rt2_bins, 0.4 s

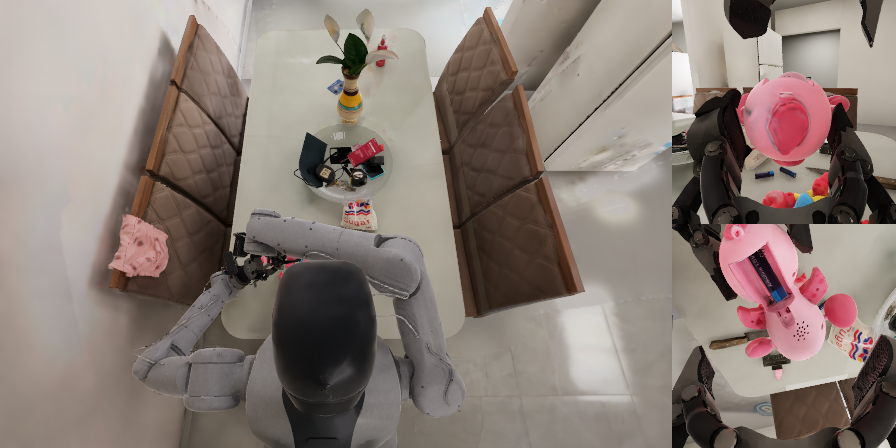R 354 139 288, 16 -1 -99, 98 -9 16, 120. L 347 179 226, 31 -80 52, -93 -36 0, 68. Camera 44 -36 1237, 38 1 -93, 0 -100 -1

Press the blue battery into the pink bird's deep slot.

0 134 115 127 131 131 70 0 128 128 128 128 128 128 198
